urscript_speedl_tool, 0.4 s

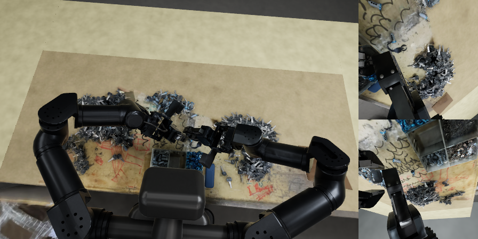R 62 1029 358, -74 58 34, -52 -81 27, 41. L 43 1043 337, 64 77 -3, 55 -48 -68, 2. Camera 1200, 2 93 38, 100 -2 0

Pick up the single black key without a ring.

speedl(in_tool([-0.006, 0.001, 0.007, -0.10, -0.11, 1.84]), a=5) # right
rq_move(156) # right
speedl(in_tool([0.019, -0.055, -0.001, 0.01, 0.00, 1.78]), a=5) # left
rq_move(255) # left
